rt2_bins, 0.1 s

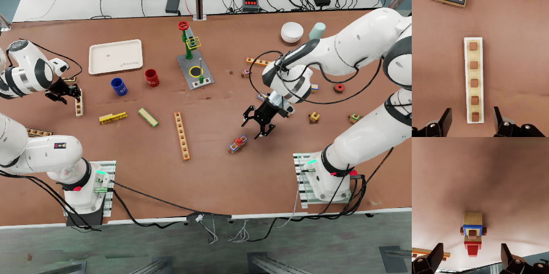R 163 -200 71, -43 55 -71, -79 -61 1, 80. L 376 637 75, 0 0 -100, 19 -98 0, 60. Camera -257 11 1030, 39 -1 -92, -5 -100 -1

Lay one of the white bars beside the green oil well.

0 127 128 128 128 128 128 28 128 128 128 128 128 128 84
